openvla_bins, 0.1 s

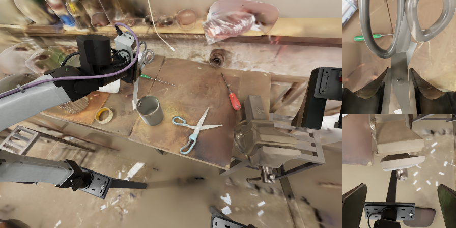R 307 20 274, 24 1 97, 96 17 -24, 87. L -136 -174 544, 41 -51 75, 87 46 -16, 21. Camera 590, -14 -49 -86

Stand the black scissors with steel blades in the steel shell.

128 128 128 128 128 128 255 130 128 126 132 130 125 0
